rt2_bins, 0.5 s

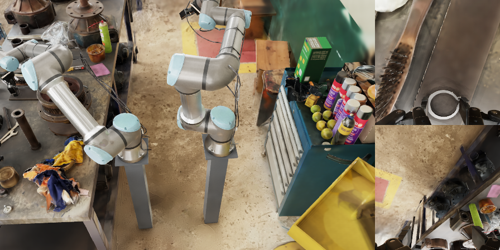R 518 -108 435, 61 33 -72, -45 89 2, 88. L 467 894 30, 0 0 -100, -97 -26 0, 48. Camera -1021 39 1317, 67 -6 -74, -9 -100 1

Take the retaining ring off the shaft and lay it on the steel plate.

0 128 128 128 128 128 128 0 128 128 132 128 128 128 65
